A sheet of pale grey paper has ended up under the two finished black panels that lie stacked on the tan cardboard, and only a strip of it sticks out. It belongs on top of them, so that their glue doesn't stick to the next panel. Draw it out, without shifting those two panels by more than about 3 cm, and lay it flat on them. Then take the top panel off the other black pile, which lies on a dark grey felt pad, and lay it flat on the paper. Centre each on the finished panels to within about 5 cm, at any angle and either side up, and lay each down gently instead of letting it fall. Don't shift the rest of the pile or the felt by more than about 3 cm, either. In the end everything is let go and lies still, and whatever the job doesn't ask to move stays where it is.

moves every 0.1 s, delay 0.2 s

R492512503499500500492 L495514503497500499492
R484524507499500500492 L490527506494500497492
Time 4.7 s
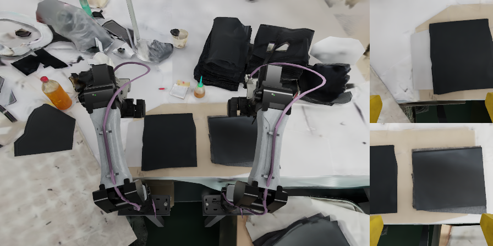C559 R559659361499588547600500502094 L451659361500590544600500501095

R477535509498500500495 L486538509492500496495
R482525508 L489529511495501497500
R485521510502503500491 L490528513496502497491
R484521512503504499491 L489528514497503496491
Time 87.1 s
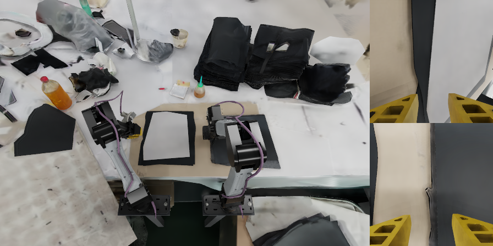C559 R538740378497594535600500506039 L445740379570572501572430500027

L463458469501499504510
L465459472504498506507
L467459478507499508500
L478468485506500507500
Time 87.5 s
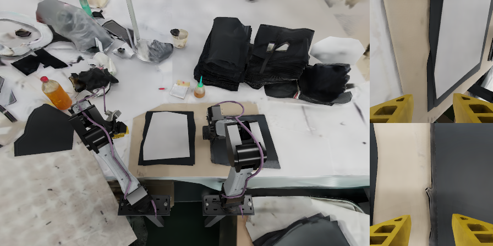C559 R538740378497594535600500506039 L431730373569573503573431503038

L478472486506500507507
L475472485506499507507
L468468483508498509500
L473470486507498508500
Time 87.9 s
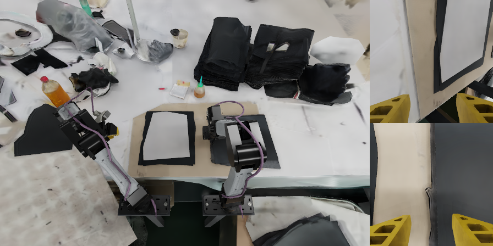C559 R538740378497594535600500506039 L421723367564576509576435502046

L474469486507498509508
L475469485507499508508
L472468484507498509500
L476470486507498508500
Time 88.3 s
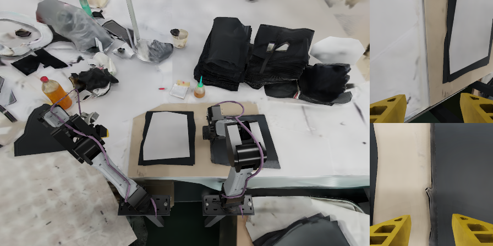C559 R538740378497594535600500506039 L412718363559579516580440502051

L479472487506499508507
L484474490505500507507
L485475491505500506500
L487477492504499506500
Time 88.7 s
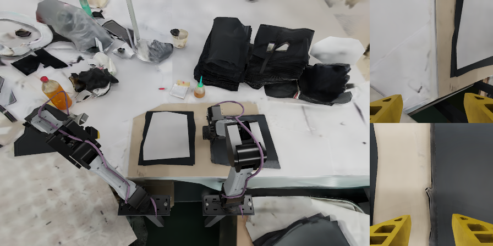C559 R538740378497594535600500506039 L403712358554581522583444502059

L490479493504499505500
L493482494503500505500
L494482495503500505500
L493482496503500505500
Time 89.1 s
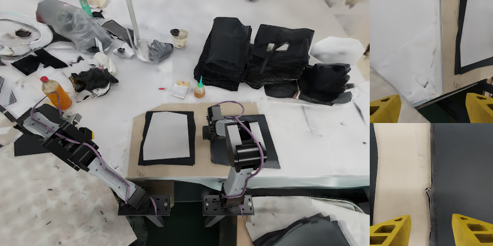C559 R538740378497594535600500506039 L399709356551582525584446502059

L493482496504499505500
L493483496504499505500
L495485497503500504500
L498485499503500504500
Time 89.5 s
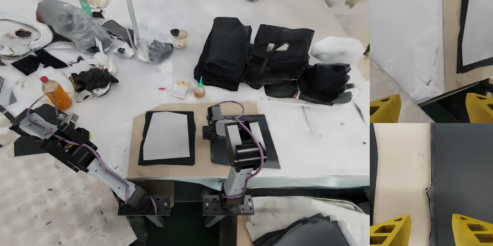C559 R538740378497594535600500506039 L397708354550583526585448502059

L499486500502501504500
L501488500502500503500
L501488500502500503500
L500488500502500503500
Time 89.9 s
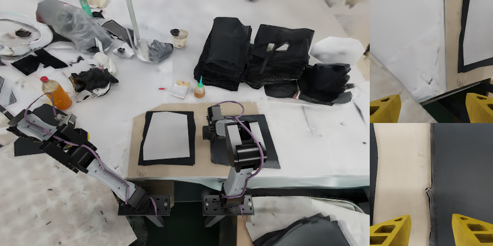C559 R538740378497594535600500506039 L396707354549583527586448502059

L500488500502500503500
L500490500502500503500
L500494500
hold
L500502501
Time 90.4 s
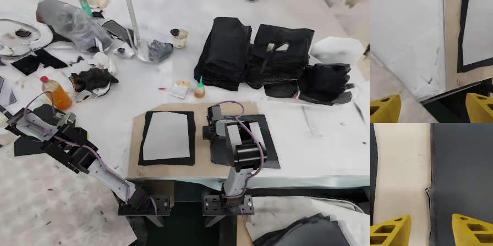C559 R538740378497594535600500506039 L396704354547584528587451501059

L500503500
L500503500
L500503500
L500503501
L500503501
L500503500
L500503500
L500503500
L500502501
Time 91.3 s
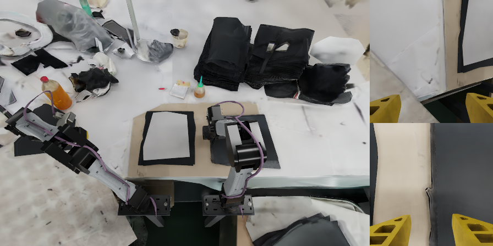C559 R538740378497594535600500506039 L396704354546584528587451501059

hold
hold
hold
hold
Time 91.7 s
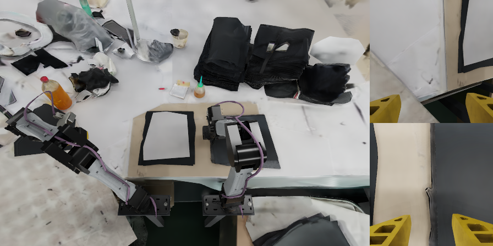C559 R538740378497594535600500506039 L396704354546584528588452501059

R502502499
R503505499
R504508498
R504510497
R504513495
R504517492
R504518491
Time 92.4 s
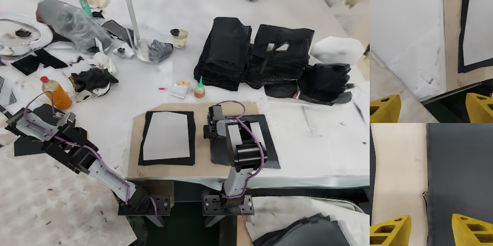C559 R539740379497593538600501505039 L396704354546584528587452501059

R504518490
R503514492
R502515493
R501516493
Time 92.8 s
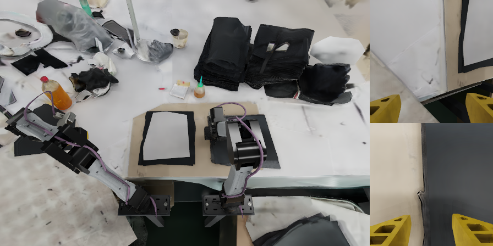C559 R540743378498593537600501505039 L396704354546584528587452501059

R501515492
R501516492
R500515493
R500515493
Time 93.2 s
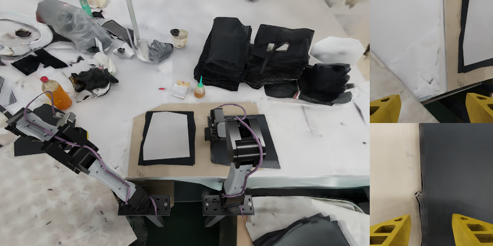C559 R540745378497593537600501505039 L396704354546584528587452501059

R500516492
R500516492
R500515492
R500513491
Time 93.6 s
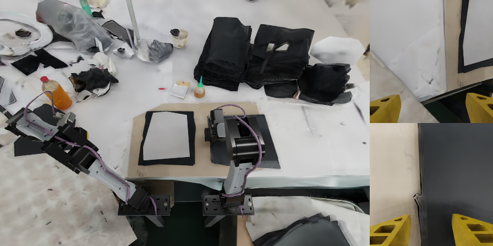C559 R540747379497593537600501505039 L396704354546584528587452501059

R500510492
R500510491
R500510491497499499500
R500511491497499499500
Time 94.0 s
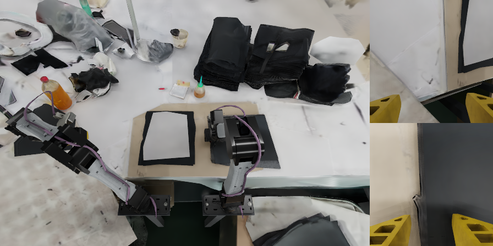C559 R540747379497593538600501505039 L396704354546584528587452501059

R500500500500500500500
R500500500
R500499499
hold
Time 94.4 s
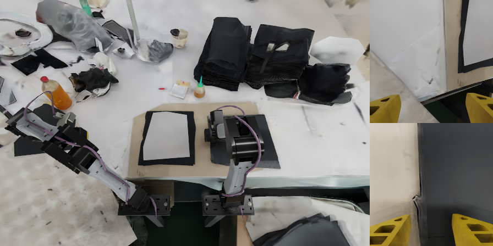C559 R540748379497592538600501505039 L396704354546584528587452501059

R500499499500500500460
R500499500500500500460
R498500498499500501483
R500500497498500500493
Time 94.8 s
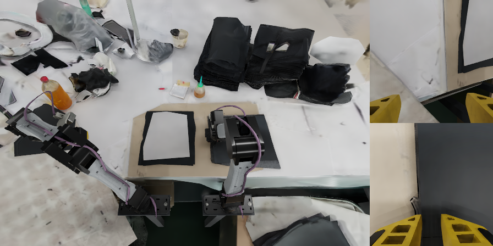C559 R541747379497592539600501505013 L396704354546584528587451501059

R500500497498500499493
R500500497498500499493
R501500497
hold
hold
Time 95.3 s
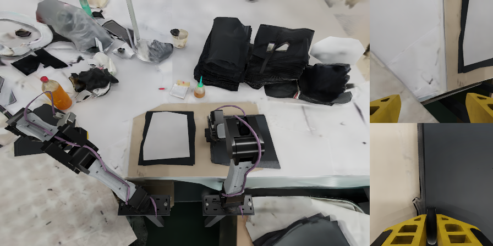C559 R541747379497592539600501505008 L396704354546584528587451501059

hold
R501485499
R502470500
R502453500
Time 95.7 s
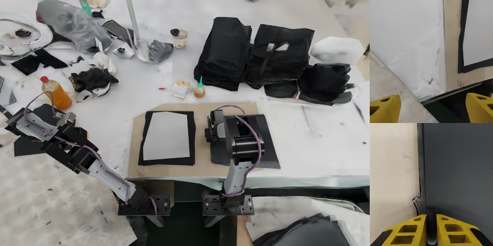C559 R541747379497592538600501505008 L396704354546584528587451501060

R502440506504500501493
R500434509505500501493
R500435507503500500493
R492441505
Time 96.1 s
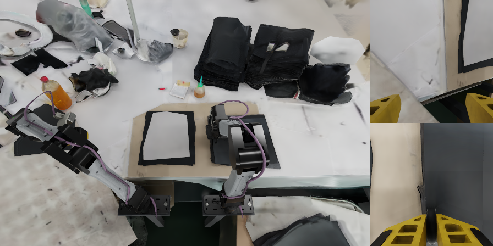C559 R541732378497593537600501505008 L396704354546584528587451501060

R484446505
R472453505
R461458508
R458464510503502501493
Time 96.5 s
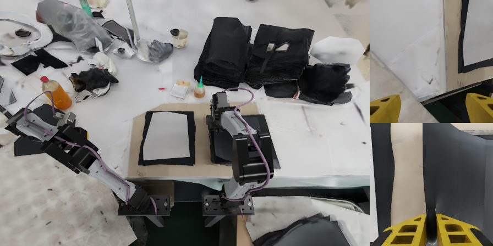C559 R537716380497593536600501507008 L396704354546584528587451501060

R459471512503504501493
R463479512502505500493
R463484512502505500493
R462483512503505500493
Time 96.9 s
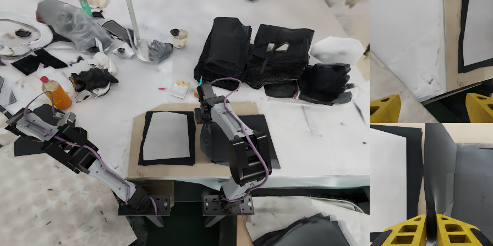C559 R524707381496593536600501509008 L396704354546584528587451501060

R464482513504505500493
R461484513504505501493
R459486512505505501493
R456488510504504501493
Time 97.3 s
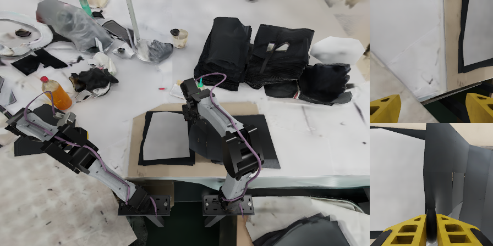C559 R512703382497594534600500509008 L396704354546584528587451501060

R468490509505504501493
R468493509505504501493
R466495508505505501493
R455496508505504501493
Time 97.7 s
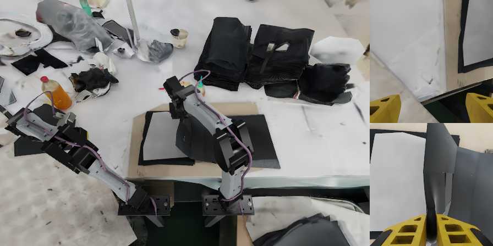C559 R500701382497594534600500509008 L396704354546584528587451501060

R464496508505503502493
R466501508505504502493
R466504508505504501493
R458507509506504501493
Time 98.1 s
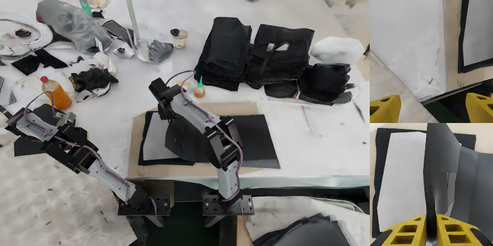C559 R488702381498594534600499509008 L396704354546584528587451501060

R464505508505503502493
R466509507505503502493
R467511509506504503493
R461517510506504503493
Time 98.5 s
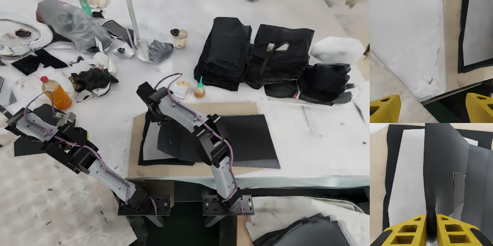C559 R477706380499594533600498509008 L396704354546584528587451501060

R466514508506503503493
R466515509506503503493
R466516511507503504493
R460520512508503504493
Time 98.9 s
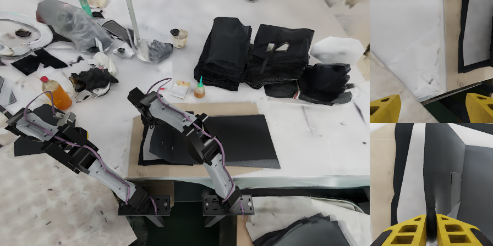C559 R469714379501595532600496508008 L396704354546584528587451501060

R466518510507502504493
R467521509507502504493
R468522511507503504493
R466524513507503504493
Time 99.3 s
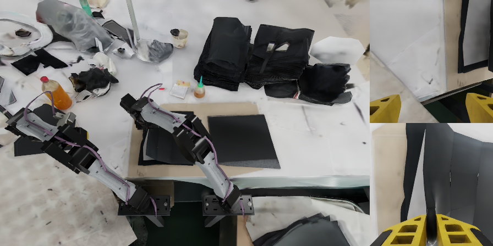C559 R461722379501595532600496508008 L396704354546584528587451501060

R465530511507503504493
R467533509507502504493
R470529509507502504493
R472526510507502505493
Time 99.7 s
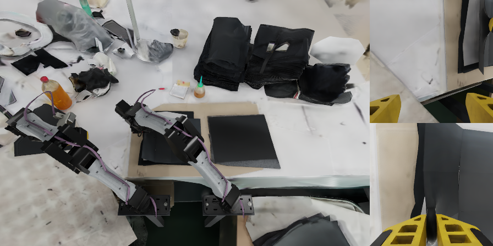C559 R454732379502595532600496507008 L396704354546584528587451501060

R475521511507502505493
R478518512507502505493
R480513512507502505493
R482511511507502504493
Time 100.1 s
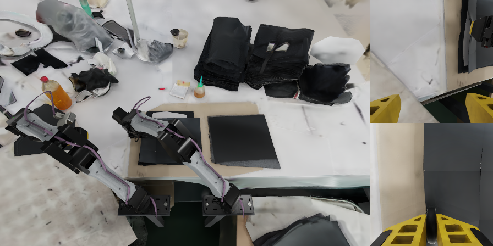C559 R450742378502595532600496507008 L396704354546584528587451501060

R483509510507501504493
R484508510507501504493
R485508509506501504493
R485507509506501504493
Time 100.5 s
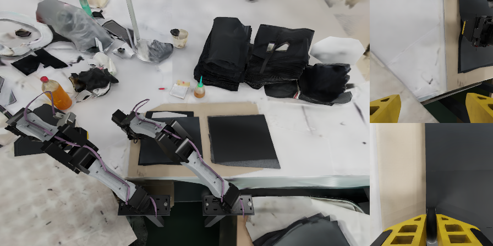C559 R448745379501594533600497506008 L396704354546584528587451501060

R485508508506501504493
R485508508506501504493
R485505508506501504493
R486503508506501504493
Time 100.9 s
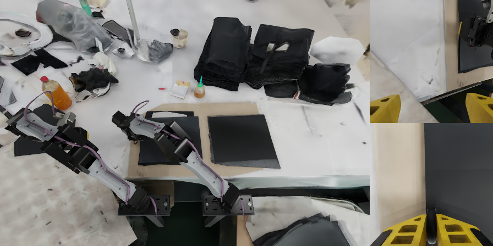C559 R447748379501594533600497506008 L396704354546584528587451501060

R487500508506501504493
R488500508506501503493
R488501507505501503493
R488501507505501503493
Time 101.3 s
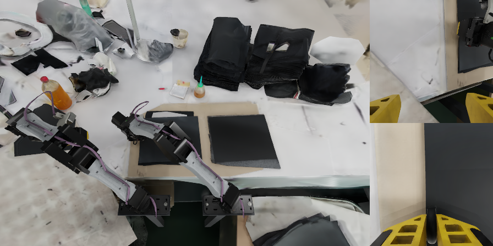C559 R447749379501594534600497506008 L396704354546584528587451501060

R490501506504501503493
R494500504503501502493
R497499503
R499499502
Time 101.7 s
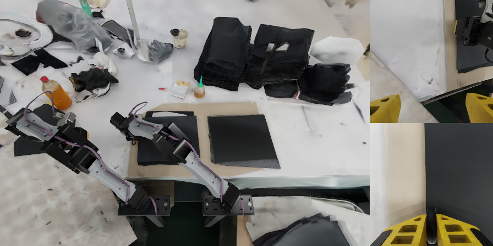C559 R444749381499593537600499505008 L396704354546584528587451501060

hold
hold
hold
R501500500500500500514
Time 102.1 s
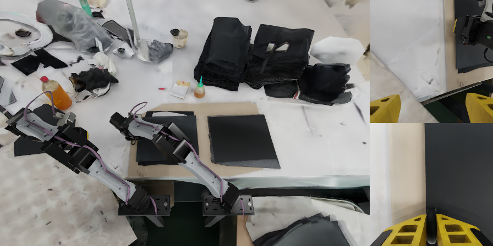C559 R444749381499592538600500505008 L396704354546584528587451501060

R500500500500500500507
hold
hold
hold
hold
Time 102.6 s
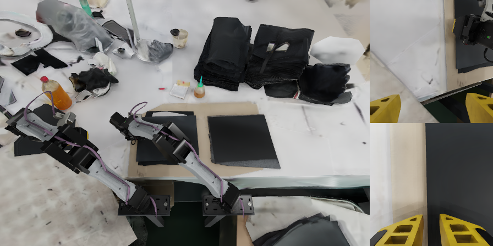C559 R443749381498592538600500505015 L396704354546584528587451501060

hold
R501500499500500499513
R501500499500500499513
R503476499500500499508
R504452498
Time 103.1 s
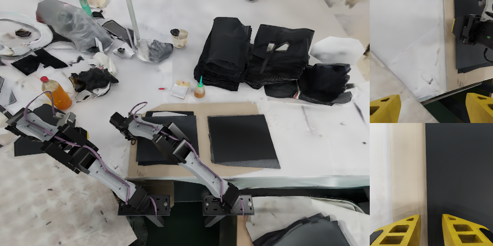C559 R443749381498592538600500505027 L396704354546584528587451501060

R515435495500500500506
R524421493501499501506
R522432495501499502510
R529434494501499502507
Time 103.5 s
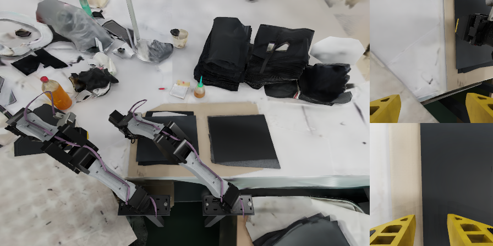C559 R446739379500593537600498505033 L396704354546584528587451501060

R538443491
R551444487499499499507
R552435489500499500507
R549429489501499502511
